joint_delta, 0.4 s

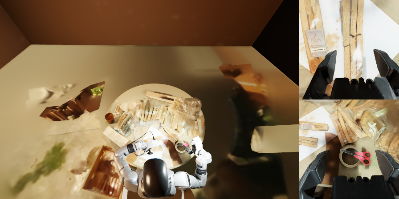R joints -1 -43 -42 -36 -6 79 84, 241 -276 186, 73 32 -60, 38 -92 -3, 84. L joints -64 44 -67 -14 -57 65 -17, 248 9 49, 8 -44 -90, -98 -21 2, 66. Camera -64 55 1100, 63 -4 -77, -4 -100 2

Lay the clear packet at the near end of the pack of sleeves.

L538480460537554444509501
